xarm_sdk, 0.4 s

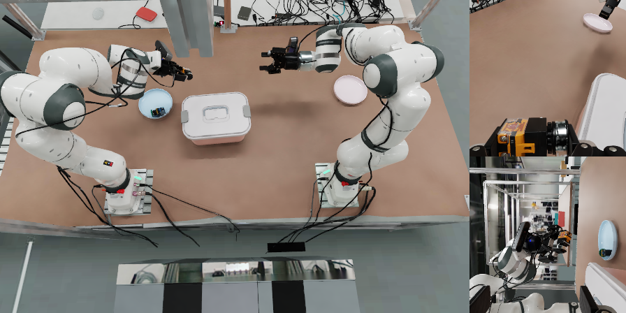R 475 -142 302, 2 100 0, 1 0 -100, 89. L 472 201 237, 22 -74 -64, -85 -46 24, 65. Camera -319 6 1259, 33 -1 -94, -4 -100 0
right.set_servo_cartesian([475.0, -142.0, 301.6, -90.1, -0.4, -1.2])
right.set_gripper_position(845)
left.set_servo_cartesian([471.8, 201.4, 237.4, 159.4, -46.8, -46.2])
left.set_gripper_position(623)

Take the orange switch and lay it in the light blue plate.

right.set_servo_cartesian([476.2, -142.4, 301.1, -90.1, 0.4, -1.3])
right.set_gripper_position(849)
left.set_servo_cartesian([473.5, 274.8, 219.9, 165.0, -31.0, -40.6])
left.set_gripper_position(243)
